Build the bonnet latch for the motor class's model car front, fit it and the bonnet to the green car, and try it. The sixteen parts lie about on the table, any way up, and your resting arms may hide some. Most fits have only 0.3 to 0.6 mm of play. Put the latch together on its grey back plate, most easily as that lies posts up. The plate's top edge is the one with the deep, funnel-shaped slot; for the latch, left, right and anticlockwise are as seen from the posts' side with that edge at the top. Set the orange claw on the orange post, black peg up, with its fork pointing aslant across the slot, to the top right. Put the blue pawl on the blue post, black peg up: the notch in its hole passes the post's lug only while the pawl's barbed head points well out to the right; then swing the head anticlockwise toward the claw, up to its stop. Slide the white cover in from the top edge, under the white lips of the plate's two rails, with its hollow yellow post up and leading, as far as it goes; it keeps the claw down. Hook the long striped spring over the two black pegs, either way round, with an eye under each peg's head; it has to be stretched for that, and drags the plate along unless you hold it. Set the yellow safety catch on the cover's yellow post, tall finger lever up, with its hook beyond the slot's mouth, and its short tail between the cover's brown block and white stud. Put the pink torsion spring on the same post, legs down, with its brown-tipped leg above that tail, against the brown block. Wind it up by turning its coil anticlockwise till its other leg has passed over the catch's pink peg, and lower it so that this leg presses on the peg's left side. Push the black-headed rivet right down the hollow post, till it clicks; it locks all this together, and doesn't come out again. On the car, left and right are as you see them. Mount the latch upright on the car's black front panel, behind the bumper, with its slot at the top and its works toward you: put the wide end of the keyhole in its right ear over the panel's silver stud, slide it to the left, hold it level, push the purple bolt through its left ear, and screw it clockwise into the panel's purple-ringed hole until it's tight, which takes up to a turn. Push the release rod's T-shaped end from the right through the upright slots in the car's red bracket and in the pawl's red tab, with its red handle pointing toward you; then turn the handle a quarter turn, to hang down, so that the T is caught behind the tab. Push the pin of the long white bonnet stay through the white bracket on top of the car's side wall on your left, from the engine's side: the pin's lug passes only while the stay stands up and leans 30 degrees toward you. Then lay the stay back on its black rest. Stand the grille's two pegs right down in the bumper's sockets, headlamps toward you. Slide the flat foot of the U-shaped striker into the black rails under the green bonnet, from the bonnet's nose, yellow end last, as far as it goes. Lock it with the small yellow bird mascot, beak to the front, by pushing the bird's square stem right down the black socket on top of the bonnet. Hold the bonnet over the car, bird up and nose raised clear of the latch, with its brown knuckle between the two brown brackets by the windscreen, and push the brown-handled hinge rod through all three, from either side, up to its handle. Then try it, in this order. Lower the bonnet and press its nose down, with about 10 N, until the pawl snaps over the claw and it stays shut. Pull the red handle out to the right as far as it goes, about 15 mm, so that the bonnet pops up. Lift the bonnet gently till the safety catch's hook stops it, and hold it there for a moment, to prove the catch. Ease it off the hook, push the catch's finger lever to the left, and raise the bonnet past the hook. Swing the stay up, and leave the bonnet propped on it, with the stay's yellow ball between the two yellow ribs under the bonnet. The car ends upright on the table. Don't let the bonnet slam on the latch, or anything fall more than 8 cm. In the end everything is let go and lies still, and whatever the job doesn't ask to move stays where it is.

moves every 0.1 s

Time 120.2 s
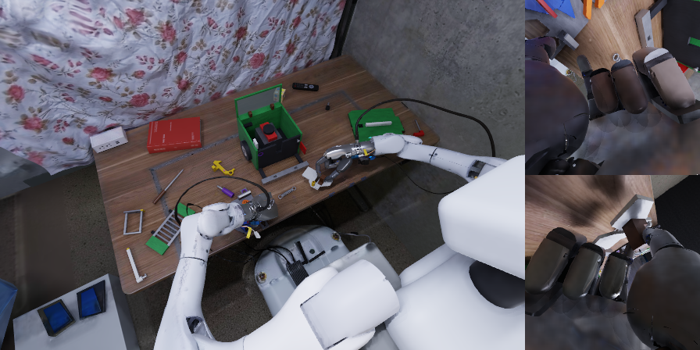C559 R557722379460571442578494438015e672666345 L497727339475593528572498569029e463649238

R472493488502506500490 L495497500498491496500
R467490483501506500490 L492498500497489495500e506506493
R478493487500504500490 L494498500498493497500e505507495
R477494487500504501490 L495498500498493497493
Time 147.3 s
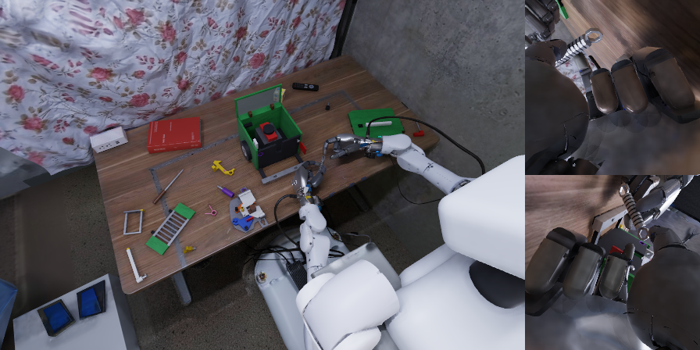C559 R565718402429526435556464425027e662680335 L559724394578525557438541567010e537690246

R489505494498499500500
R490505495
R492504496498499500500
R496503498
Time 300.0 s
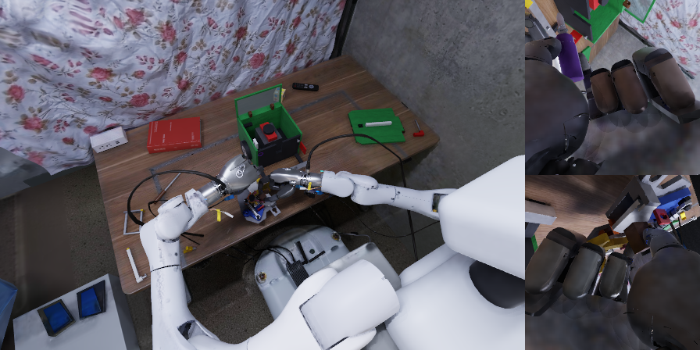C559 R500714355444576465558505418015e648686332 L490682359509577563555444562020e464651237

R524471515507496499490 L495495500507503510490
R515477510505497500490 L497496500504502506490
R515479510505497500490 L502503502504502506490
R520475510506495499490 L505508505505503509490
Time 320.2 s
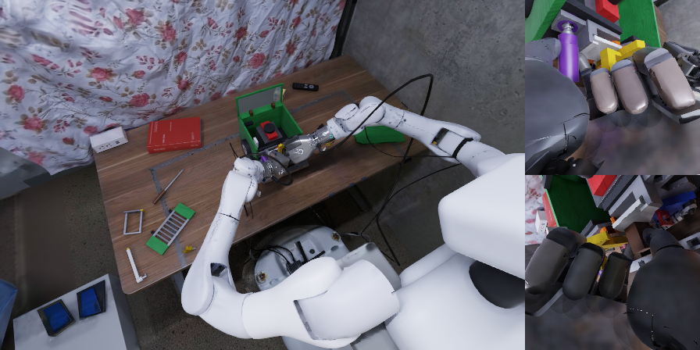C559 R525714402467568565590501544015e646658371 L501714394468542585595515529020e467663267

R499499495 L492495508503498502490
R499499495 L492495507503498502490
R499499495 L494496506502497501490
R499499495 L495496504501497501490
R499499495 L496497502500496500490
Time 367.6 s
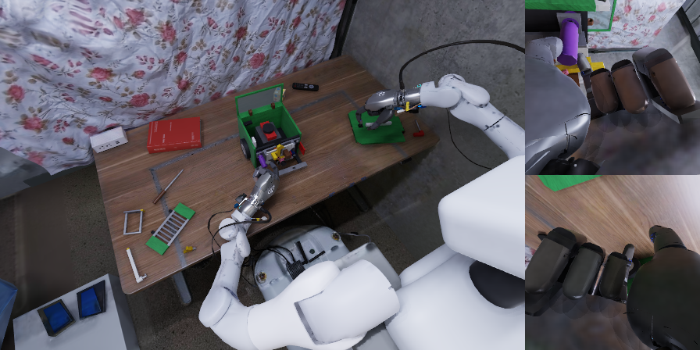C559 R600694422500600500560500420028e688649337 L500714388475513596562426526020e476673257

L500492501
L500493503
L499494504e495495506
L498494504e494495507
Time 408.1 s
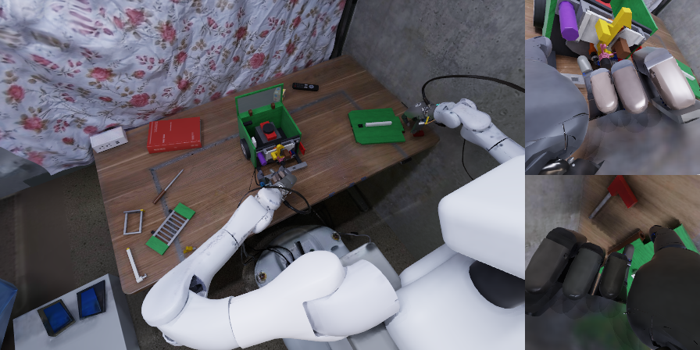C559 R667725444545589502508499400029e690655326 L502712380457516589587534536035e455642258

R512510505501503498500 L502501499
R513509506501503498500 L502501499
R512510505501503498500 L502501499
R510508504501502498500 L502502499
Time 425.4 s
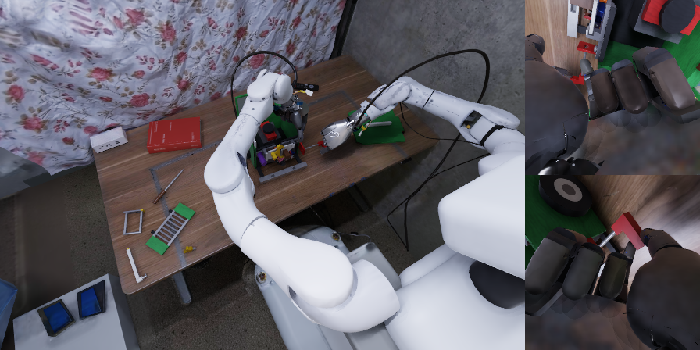C559 R565722415481587545594502535011e661643372 L533693407494589454514546588047e480629322

R497499499e498494503
R498500499
R497500499
R496499498
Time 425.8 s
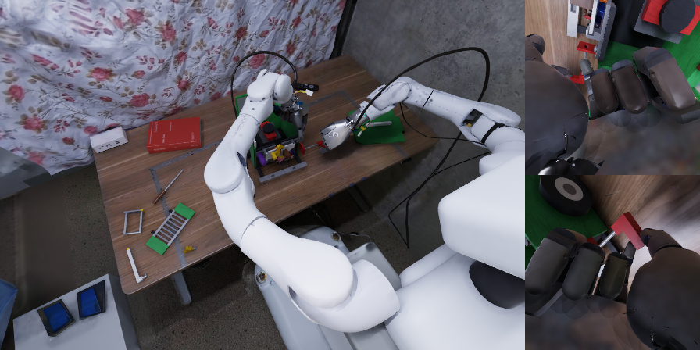C559 R565722415481587545594502535011e661642372 L533693407494589454514546588047e480629322

R495499498
R495499497
R496500498
R498500498
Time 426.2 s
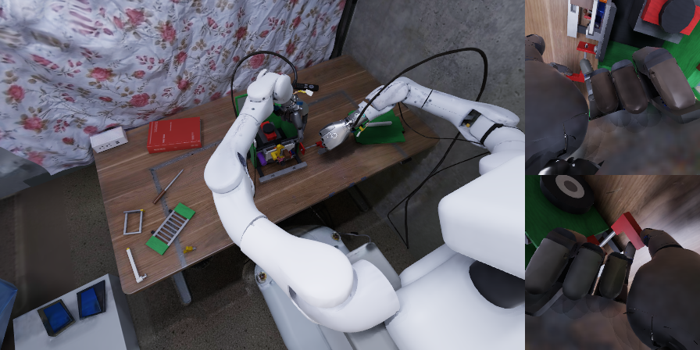C559 R564722414481587545594502535011e661642373 L533693407494589454514546588047e480629322

R499499499
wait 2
R493500496
R487500494
R484499493
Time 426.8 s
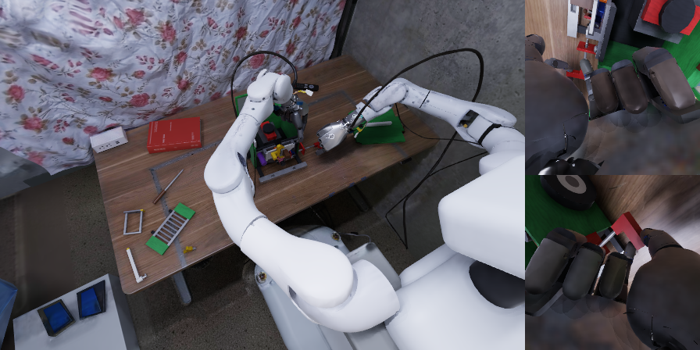C559 R561722413481587545594502535011e659643373 L533693407494589454514546588047e480629322

R487499494
R489500495
R494500496
R495499497
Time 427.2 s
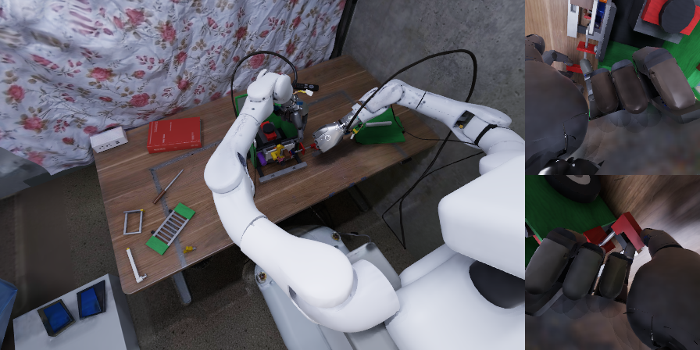C559 R557722411481587545594502535011e658644374 L533693407494589454514546588047e480629322

R494500497500499500491
R492500496
R492500496e495497504
R494500496e496496504
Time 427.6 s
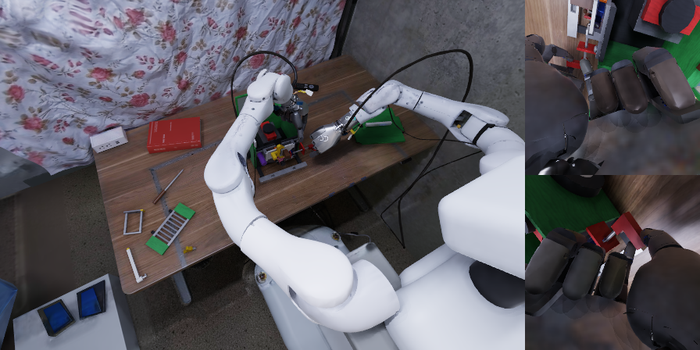C559 R554722410481587545593503536011e656644374 L533693407494589454514546588047e480629322

R498500498
hold
hold
hold
R497500498499499499491
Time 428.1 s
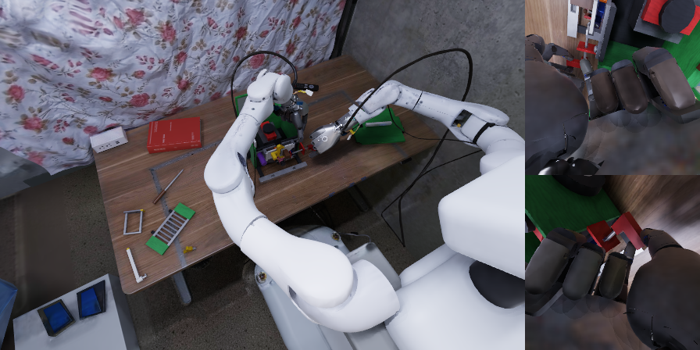C559 R554722410481587545593502536011e656644375 L533693407494589454514546588047e480629322

R494500497
R494500497
R496501497
R498501498
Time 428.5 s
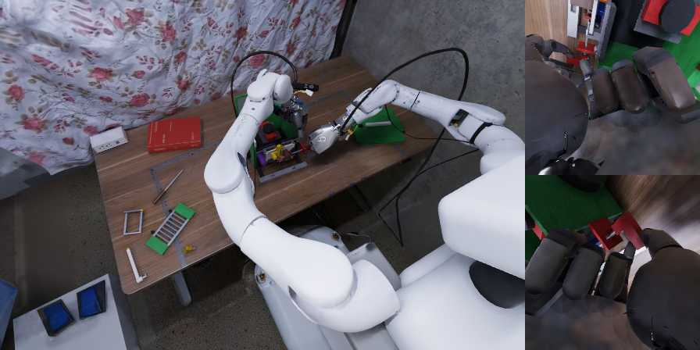C559 R552722409481588544593502537011e654644375 L533693407494589454514546588047e480629322

R498501499
R497501499
R497500499
R498500499
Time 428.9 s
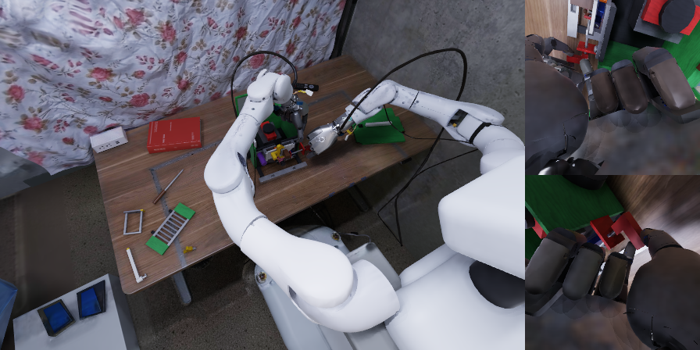C559 R551722409481588544593502537011e654644376 L533693407494589454514546588047e480629322

R499501499
R498501499
R496501498e499496502
R496500498e498496503
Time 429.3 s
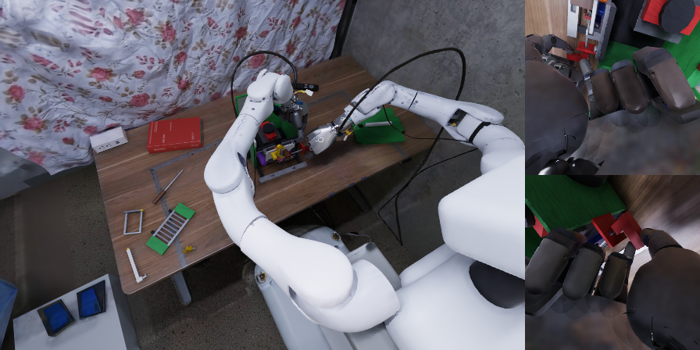C559 R550722409481588544593502537011e653644376 L533693407494589454514546588047e480629322

R498501499
hold
hold
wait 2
R497500498
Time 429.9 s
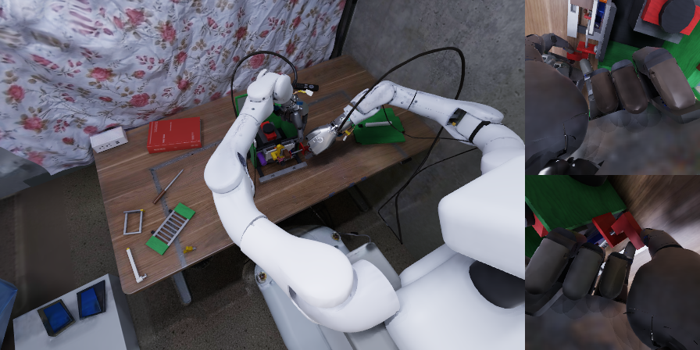C559 R550722408481588544593502537011e653643376 L533693407494589454514546588047e480629322

R494500497
R495500498
R498500499
hold
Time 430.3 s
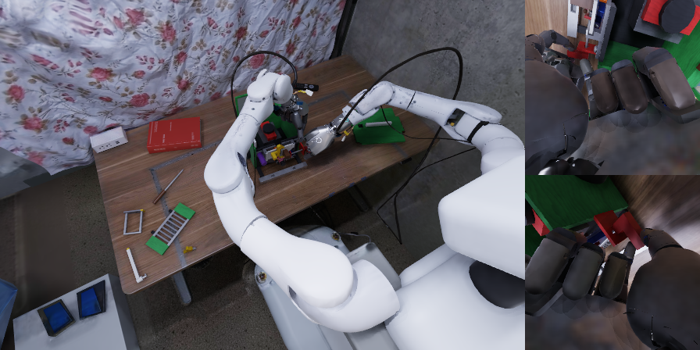C559 R549722408481588544593502537011e652644376 L533693407494589454514546588047e480629322

hold
R499502499507499503491
R499504500514499506491
R499505499517500508491
R499505499517500508491
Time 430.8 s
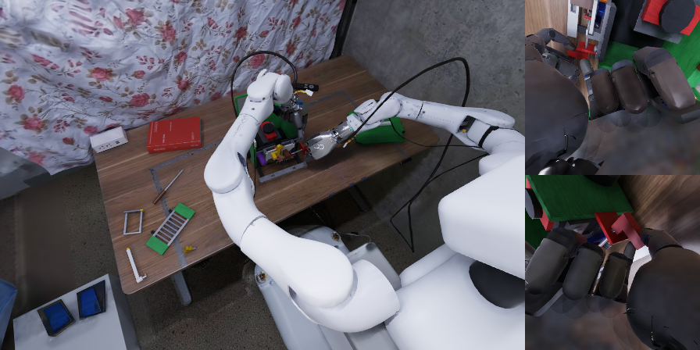C559 R549723408474576559592501538011e661645371 L533693407494589454514546588047e480629322

R499505500516500507491
R498505500516500507491
R498505501517501508491
R498504501517501508491
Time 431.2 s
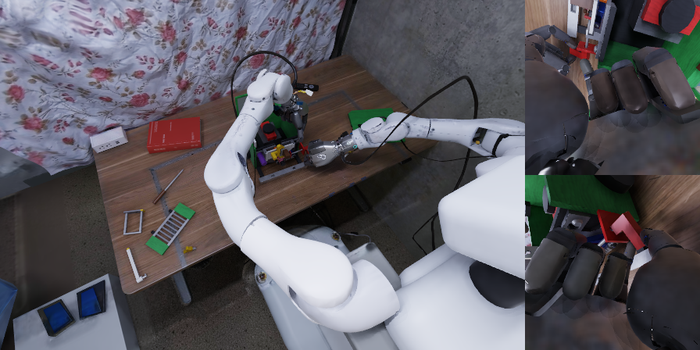C559 R549726409468557575592501539011e669647364 L533693407494589454514546588047e480629322

R498504501516500508491
R498503501516500508491
R498503502516501508491
R498503502516501508491
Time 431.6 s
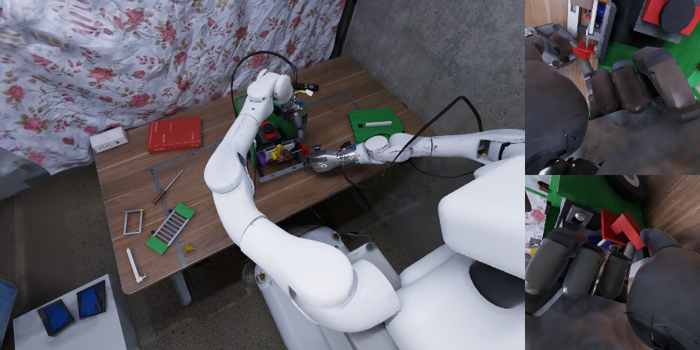C559 R548727410463534587592501539011e673650359 L533693407494589454514546588047e480629322

R499502500509500504491
hold
R499498500
R499498500
R499498500
R499498500
R499498500
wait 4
R498501504502500502507
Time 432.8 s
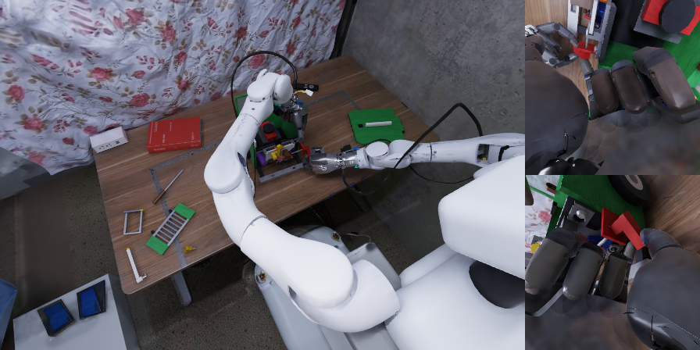C559 R548728410462528588592500539011e673652357 L533693407494589454514546588047e480629322

R497503507504500503500
R497505508504501502500
R497502506503501501500
R497501507503501501500
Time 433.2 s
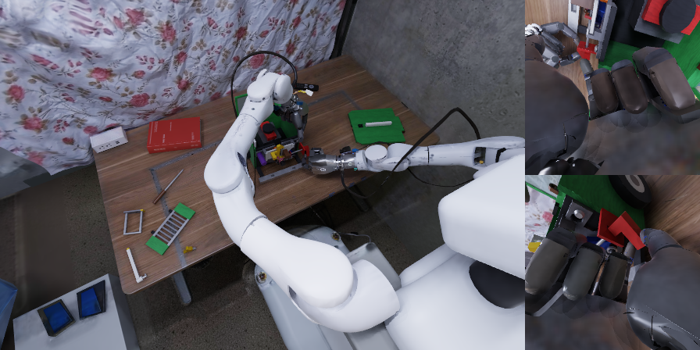C559 R547729411461523589592500540011e672654356 L533693407494589454514546588047e480629322

R497501508503501502500
R497501510504501503500
R497501510504501502500
R499500508
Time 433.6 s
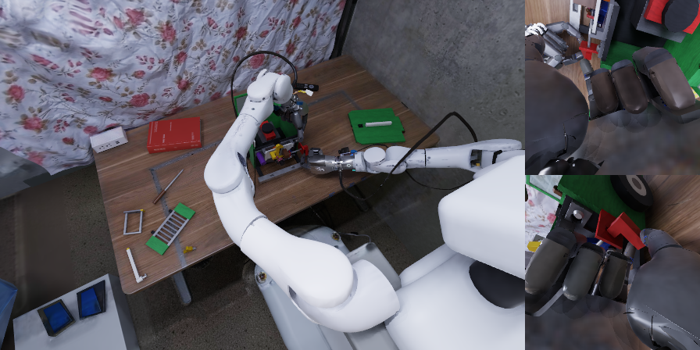C559 R546730413461518590592501540011e671657356 L533693407494589454514546588047e480629322

R500499506
R500499505
R500499505
R500499505
R500499505
R500499505
R500499505
R500499505
R500499505
R500499505
R500499505
R500499505
R501499503500501500516
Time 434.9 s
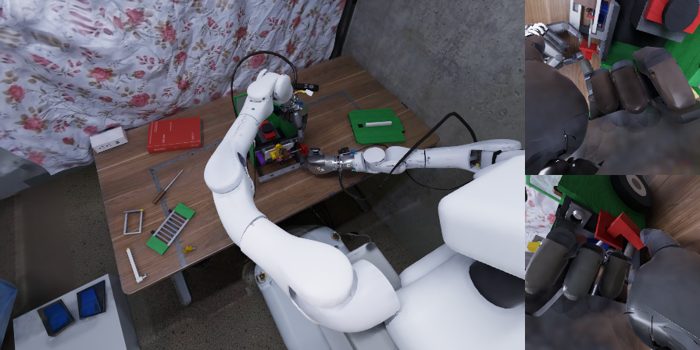C559 R546730413461518590592501540013e671657356 L533693407494589454514546588047e480629322

R501499501500501500516
R502500502500501500508
R503502503
R510502503
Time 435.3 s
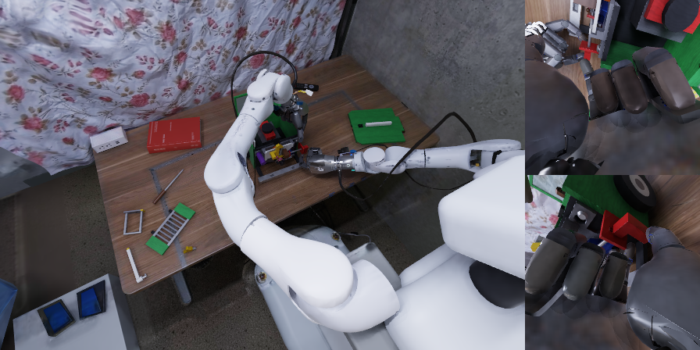C559 R545729413461517590592502540022e671656356 L533693407494589454514546588047e480629322

R515502504
R516502503
R510502502
R508502502
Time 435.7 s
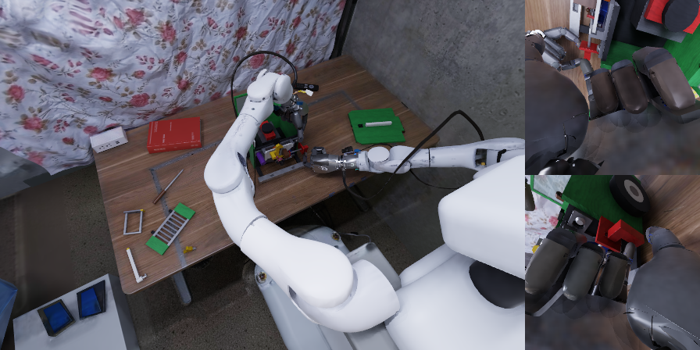C559 R549728414461517590592502539022e673654355 L533693407494589454514546588047e480629322

R509502502
R511502503
R511502503
R511502503
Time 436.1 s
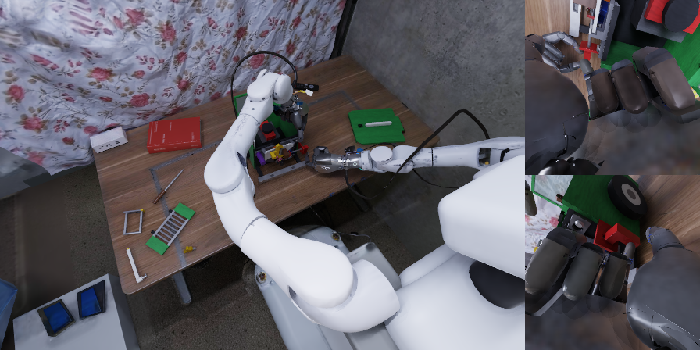C559 R551728414461517590592502539022e674653355 L533693407494589454514546588047e480629322

R509502502
R506503501
R504503501
R503503502
R503503502
R503503502
R503503502
R503503502
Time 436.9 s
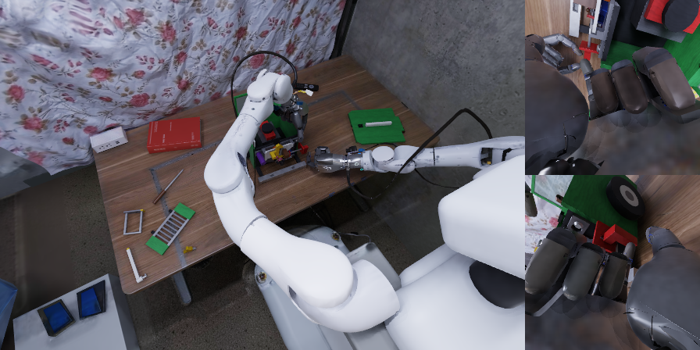C559 R553728414461517590592501539022e675652355 L533693407494589454514546588047e480629322

R503502502
R502501501
R502501501
R502501501
R501501501
hold
R502501501
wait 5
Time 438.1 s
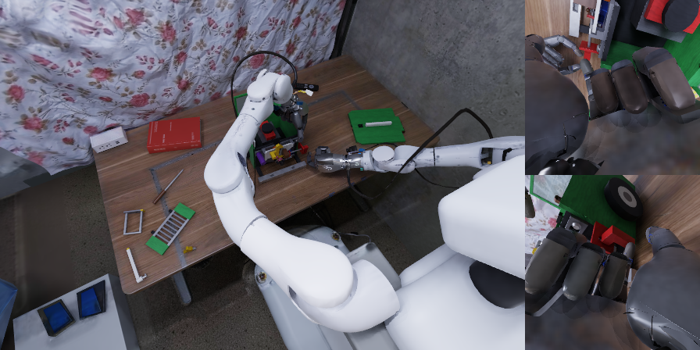C559 R554728414462518591592501539022e675652355 L533693407494589454514546588047e480629321

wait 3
L511492493501498498500
L521485485502496495500
L527482480503497493500
L520488485502498495500
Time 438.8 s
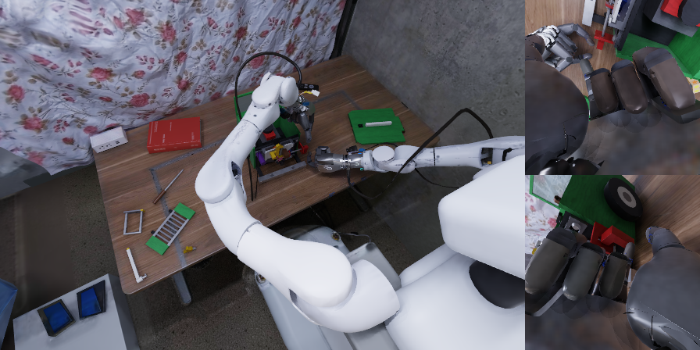C559 R554729414462518591592501539022e675652355 L540687402501590456512543589048e475632316

L525485488504495491500
L533480489506490486500
L532480491506489485496
L527482495505489485500
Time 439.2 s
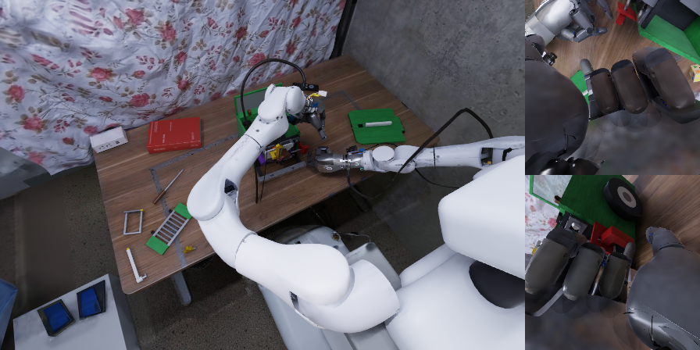C559 R554729414462518591592501539022e675652355 L552680399523591465506534594047e470638309

L518484499505487486500
L513486501506486487500
L506488503505486487500
L501489503505486487500
